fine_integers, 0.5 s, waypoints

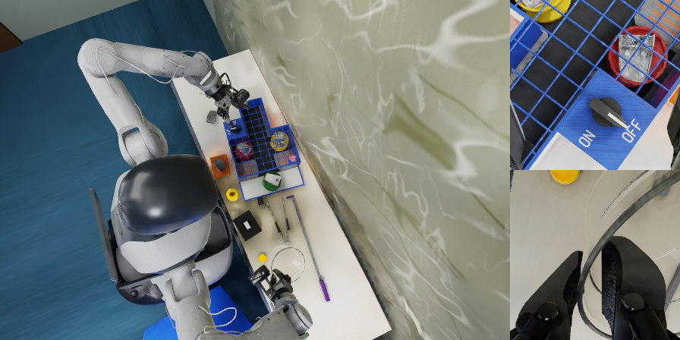R 277 -301 165, 3 51 -86, 91 34 23, 10. L 346 307 231, 40 -62 -68, -84 -55 0, 84. Camera 227 -186 1360, 9 23 -97, 94 -33 1
27690,-30054,16480,-15298,-23431,-6680,982,34567,30691,23149,22617,-12248,9939,8397

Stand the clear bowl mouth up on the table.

24026,-42541,9971,-16274,-27938,-3014,388,34432,30623,23065,22638,-12229,9841,7844
